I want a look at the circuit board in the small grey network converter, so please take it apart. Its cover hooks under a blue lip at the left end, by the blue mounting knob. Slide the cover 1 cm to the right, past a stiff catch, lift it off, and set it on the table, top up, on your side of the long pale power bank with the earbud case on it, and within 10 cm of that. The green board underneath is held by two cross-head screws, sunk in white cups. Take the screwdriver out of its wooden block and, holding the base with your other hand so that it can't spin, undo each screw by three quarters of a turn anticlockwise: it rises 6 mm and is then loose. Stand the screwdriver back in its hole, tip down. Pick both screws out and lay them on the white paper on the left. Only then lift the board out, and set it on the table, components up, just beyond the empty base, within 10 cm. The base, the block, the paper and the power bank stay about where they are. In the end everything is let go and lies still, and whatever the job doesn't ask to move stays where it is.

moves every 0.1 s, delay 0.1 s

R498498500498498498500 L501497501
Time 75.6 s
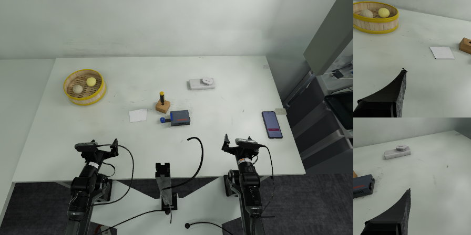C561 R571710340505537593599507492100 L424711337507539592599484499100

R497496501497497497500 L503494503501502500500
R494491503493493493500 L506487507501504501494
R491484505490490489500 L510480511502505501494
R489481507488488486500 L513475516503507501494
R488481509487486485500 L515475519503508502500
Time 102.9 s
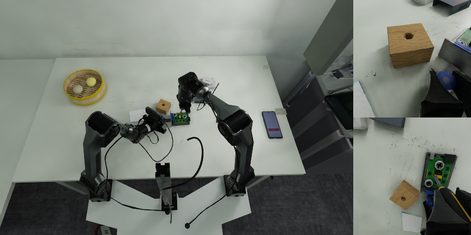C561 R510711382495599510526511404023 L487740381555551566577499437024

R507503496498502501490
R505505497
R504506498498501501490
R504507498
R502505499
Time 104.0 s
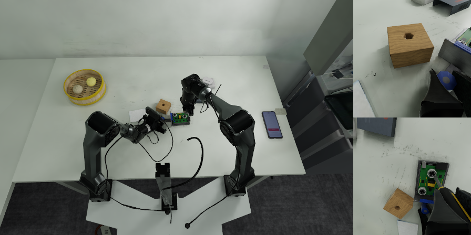C561 R514714380496600507525507403023 L487740381555551566577499437024

hold
hold
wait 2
R502502500500499499490
R504505501
R504508502
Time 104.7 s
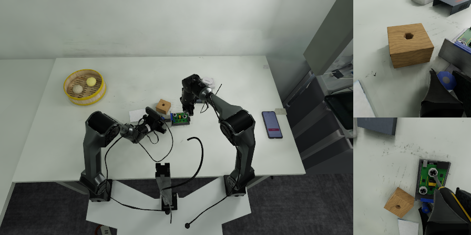C561 R514714380495600507525508403023 L487740381555551566577499437024

R502509502
R502509500
R503509498
R504508498
R500506501
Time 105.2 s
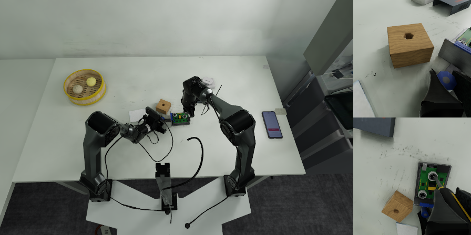C561 R515717380495600507525508404023 L487740381555551566577499437024

R498506503
R497506503
R498506502
R498506503
R498506502
R498506502
R498506502
R498506502
R499505501
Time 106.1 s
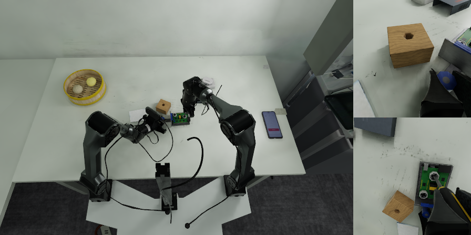C561 R514718381494600507525508404023 L487740381555551566577499437024

hold
hold
R501500499501477497490
R501500500502455495490
R500500500503437493490
R500499500504432493490
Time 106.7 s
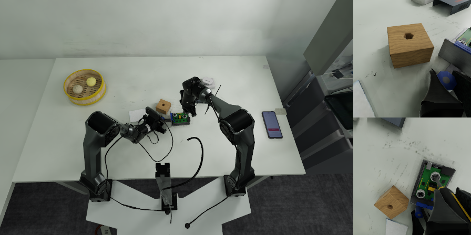C561 R514718381495600507559509420023 L487740381555551566577499437024

R500499500504430493490
R501500499504430493490
R501500499504429493490
R500500498504429493490
R500500498504429493490
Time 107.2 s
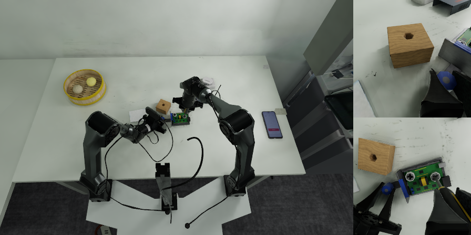C561 R515718380496600507600504505023 L487740381555551566577499437024

R501500498504430493490
R501500498504430493490
R501500498504430493490
R501500498504430493490
R501500498504430493490
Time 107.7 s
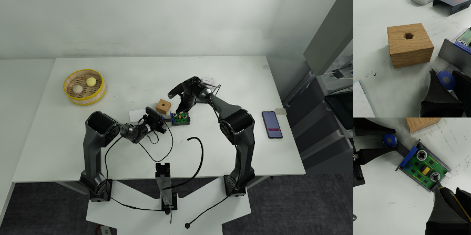C561 R515718380496600508550495586023 L487740381555551566577499437024

R502500499504430493490
R502500499504430493490
R502500499504430492490
R502500499504430492490
R502500499504430493490
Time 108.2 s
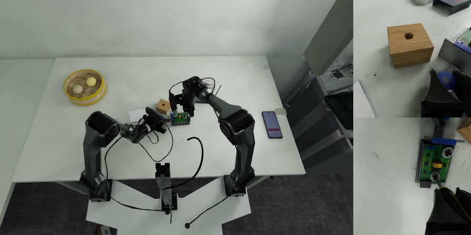C561 R516717381496600508456490589023 L487740381555551566577499437024

R501500499504430493490
R501496500502456495490
R502492499500482498490
R501489500
R501485500
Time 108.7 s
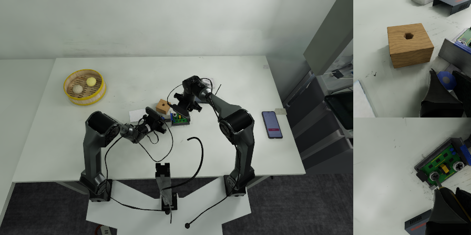C561 R516717382495600508414492551023 L487740381555551566577499437024

R502485500
R502486500
R502489499
R502490500
R502492500
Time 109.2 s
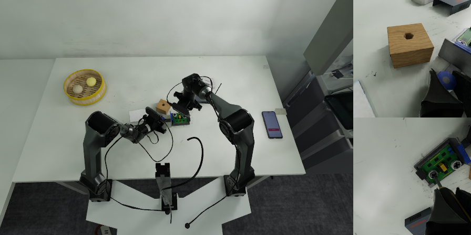C561 R516715382496600507414493551023 L487740381555551566577499437024

R502492500
R502492500
R502492500
R501492500
R501493500
R500496500
hold
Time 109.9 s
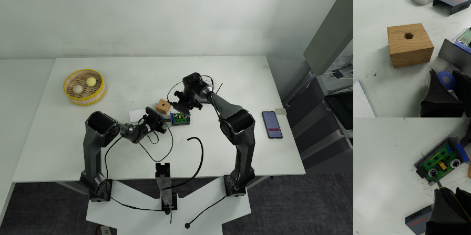C561 R516713382495600508415492551023 L487740381555551566577499437024

hold
hold
R499500500499519502490
R500500500498538503490
R499500500497553505490
R499500500497558506490
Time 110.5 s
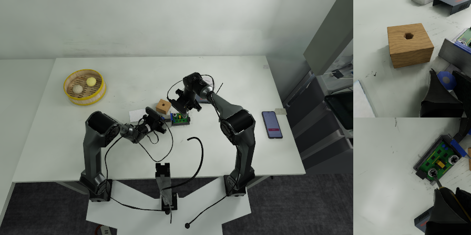C561 R516713382496600508436491576023 L487740381555551566577499437024

R499501500497558506490
R499501499497558506490
R499502499496558506490
R499503498496559506490
R499504498496559505490
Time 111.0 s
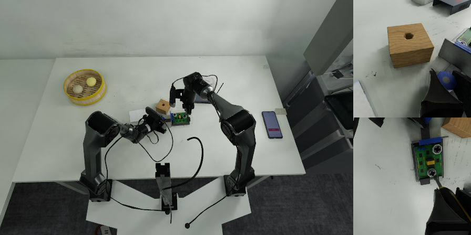C561 R516712381496600508515493599023 L487740381555551566577499437024

R499504498496559506490
R500506498497539504490
R500508498498520502490
R499510499500505500490
R498511500
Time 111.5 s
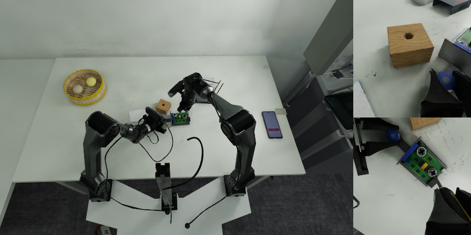C561 R516713380497600507562497578023 L487740381555551566577499437024

R499512499
R501512498
R502511498
R498509500
R495507503
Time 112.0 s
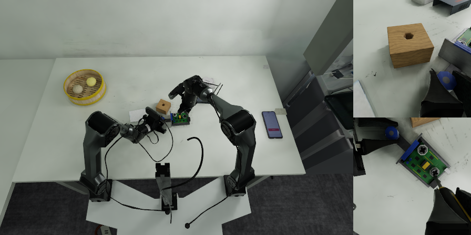C561 R517716379497600506562497578023 L487740381555551566577499437024

R495507503
R496507504
R496507504
R496506504
R496506504
R496507504
R497506503
R497506502
R497506502
R497505502
R498505501
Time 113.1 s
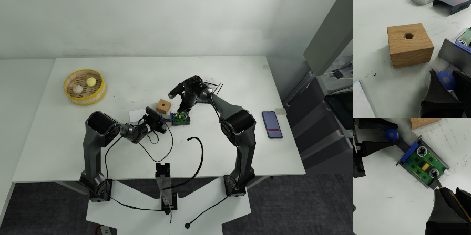C561 R516716380496600508562496578023 L487740381555551566577499437024

R500505499
R502501498
R502500498
R502500498
R502501498
R502500499
R502500499
R502500498
R502500498
R502500499
R501500499
R501501498
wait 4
R501500499500481498490
R501500499501462496490
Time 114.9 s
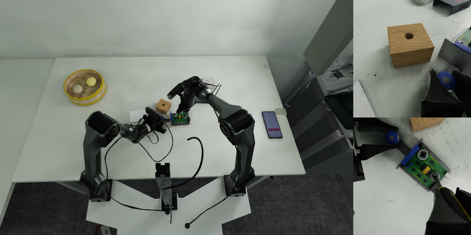C561 R515717380496600508559496580023 L487740381555551566577499437024

R501500499502447495490
R500500498503442494490
R500499499503441494490
R500499499503441494490
R500499499503441494490
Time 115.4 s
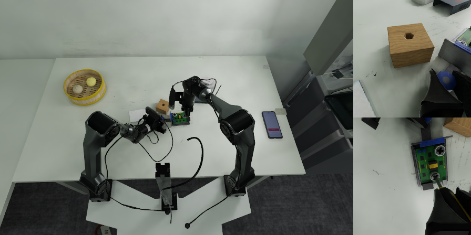C561 R516717381496600509486491599023 L487740381555551566577499437024

R500500499503441494490
R501499499503441494490
R500499499503441494490
R500498499501463496490
R500496500500484498490
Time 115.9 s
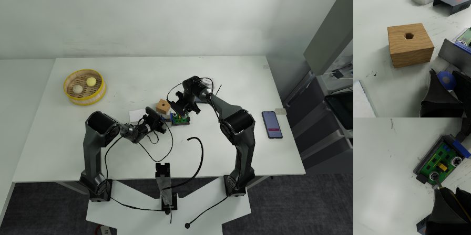C561 R516717381495599509420491559023 L487740381555551566577499437024

R500494500
R500492500
R500490500
R499488501
R499484501
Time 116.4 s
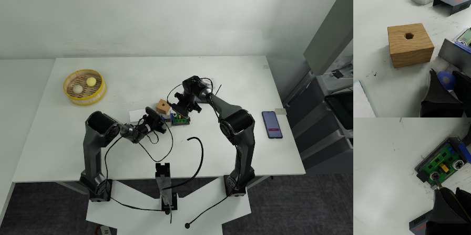C561 R516717381496600508418492557023 L487740381555551566577499437024

R499481501
R499483501
R499486502
R498487503
R498488504502500502490
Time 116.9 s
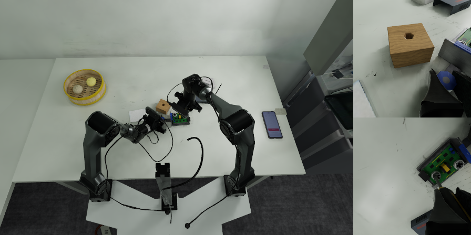C561 R516715381497600506418494557023 L487740381555551566577499437024

R497488504502500502490
R497488504502501502490
R498490503
R499493501
R500495501
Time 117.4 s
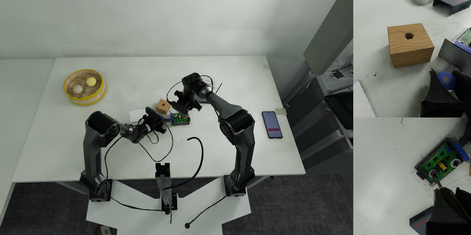C561 R516713381496600507418493557023 L487740381555551566577499437024

R500496501
R500498501
hold
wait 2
R493499501501503501490
R486499502501507502490
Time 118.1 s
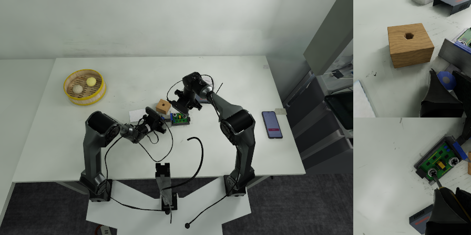C561 R516712382496600508419492558023 L487740381555551566577499437024

R478498503501511504490
R474500503501511504490
R476504502500510503490
R478505501500509502490
R481505501500507502490
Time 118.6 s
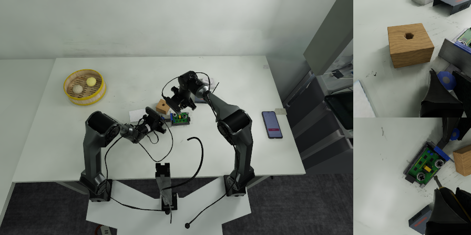C561 R508710383493599512430487570023 L487740381555551566577499437024

R484504501500506502490
R488504501500504501490
R492505500497523503490
R494505500495542506490
R496506500493557508490
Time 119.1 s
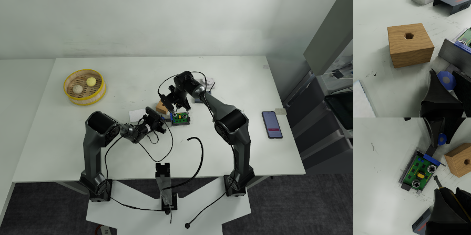C561 R505710383492599513450485585023 L487740381555551566577499437024

R496506499493561509490
R496506499493563509490
R497506498492563509490
R497506498493563509490
R496506498493563509490
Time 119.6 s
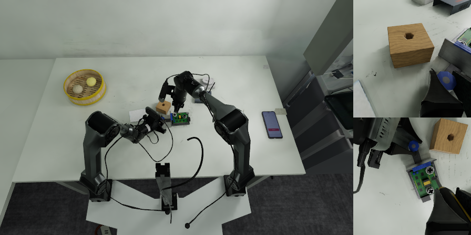C561 R505710382493599512537492593023 L487740381555551566577499437024

R496507498493563509490
R496507498493563509490
R496507498493562509490
R496507499493562509490
R496507499493562509490
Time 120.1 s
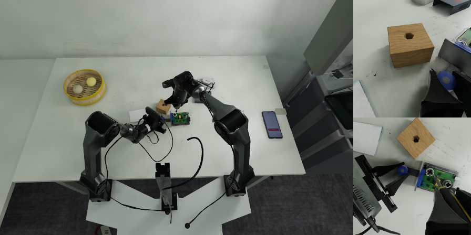C561 R504710382492599511596504527023 L487740381555551566577499437024

R496507499493563508490
R496507499493563508490
R496507499493563508490
R496506499494563509490
R496505500494562509490
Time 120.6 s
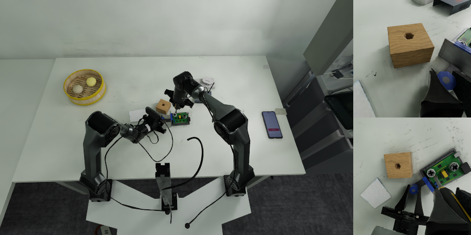C561 R503710382492599510579513440023 L487740381555551566577499437024

R496508500495548507490
R497510500497534504490
R497511500498523503490
R497513499497519502490
R498512499498512501490
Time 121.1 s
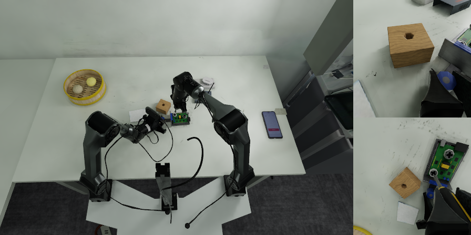C561 R502711383490599511536514408023 L487740381555551566577499437024

R498511499498506500490
R498510499
R498509499
R498509498
R498508498
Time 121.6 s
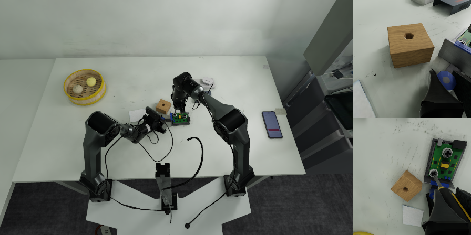C561 R502712383491599511530513406023 L487740381555551566577499437024

R498507499
R498505499
R499503499
hold
hold
